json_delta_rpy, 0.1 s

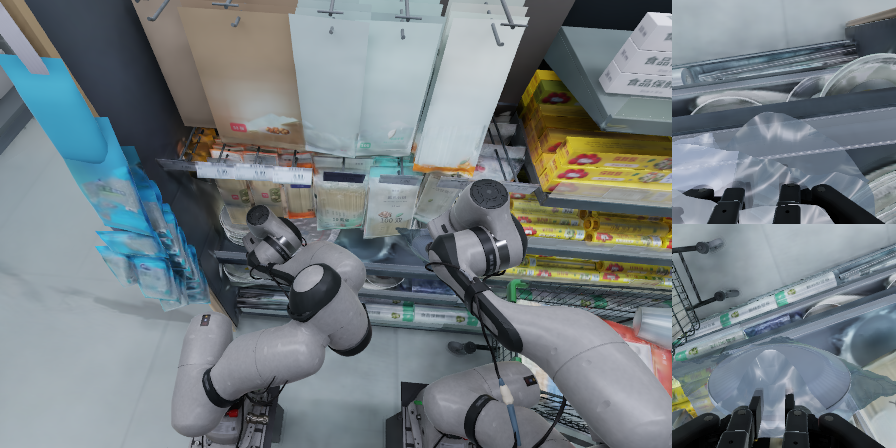R 385 -276 349, 24 -9 -97, 35 94 0, 22. L 499 263 20, 21 -2 -98, 14 99 0, 22. Camera -135 24 1196, 55 2 -83, 8 -100 3

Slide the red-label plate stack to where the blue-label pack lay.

{"right": {"grip": 0.00}, "left": {"position": {"x": 0.2, "y": 3.1, "z": 0.6}, "rotation": {"roll": -0.1, "pitch": 0.1, "yaw": 0.1}, "grip": 0.44}}
